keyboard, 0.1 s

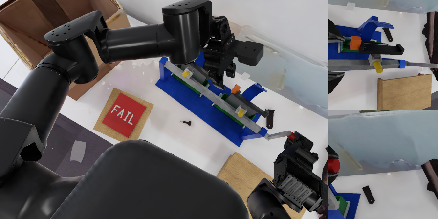R 404 652 40, 46 66 59, -41 75 -52, 20. L 199 649 226, 42 83 -38, -60 -6 -80, 47. Camera 966, 0 98 20, 100 0 0

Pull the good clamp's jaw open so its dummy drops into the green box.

R> a6 f2 s9 z14
